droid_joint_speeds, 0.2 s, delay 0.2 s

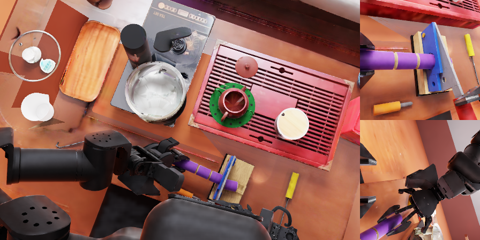R joints 43 -36 24 -103 -14 -19 47, 102 -51 134, 14 97 -22, 94 -20 -28, 42. L joints -25 54 -89 -117 -4 23 -15, 219 45 57, 13 -62 -77, -93 19 -31, 29. Camera 156 37 1252, 15 3 -99, 21 -98 0

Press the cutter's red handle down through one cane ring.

[0.00, 0.00, 0.00, 0.02, -0.01, -0.02, 0.00, 0.60, 0.00, 0.00, 0.00, 0.00, 0.00, 0.00, 0.00, 1.00]
